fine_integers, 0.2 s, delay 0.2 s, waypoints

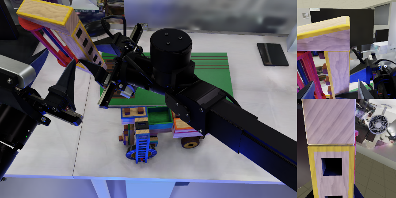R 354 127 330, 37 93 -10, -88 31 -35, 31. L 279 153 385, 93 -32 18, -32 -95 -3, 48. Camera -1 -2 701, 57 1 -82, 8 -100 4
35377,12748,33021,-12011,12200,6253,3122,27916,15269,38530,18497,-3369,22210,4817

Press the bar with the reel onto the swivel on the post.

35287,12688,33145,-12063,12055,6243,0,29453,14886,39035,18440,-3243,22272,4936
